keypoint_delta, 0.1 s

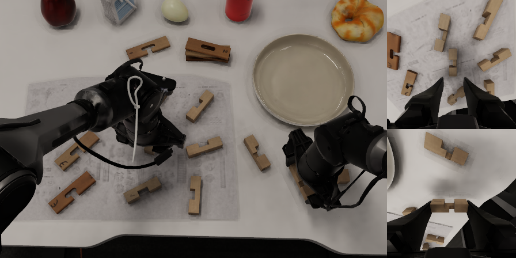R 210 812 222, -3 100 -1, 38 0 -93, 69. L -75 801 288, 1 100 0, 96 0 -29, 40. Camera 859, 1 93 37, 100 -1 0

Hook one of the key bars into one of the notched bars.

R500500500505500489495500511 L499507500504499500495499502
